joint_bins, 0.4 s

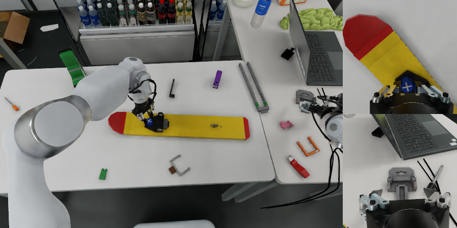R joints -7 19 -43 74 98 -24 22, 645 -571 52, 68 -20 -71, -29 -96 0, 90. L joints 141 80 -64 -54 133 21 -62, 590 120 39, -13 -13 -98, 73 -68 0, 27. Camera 168 37 896, 47 -1 -88, -3 -100 0

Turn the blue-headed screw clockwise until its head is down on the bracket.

128 128 128 128 128 128 128 255 129 130 128 132 135 143 126 32
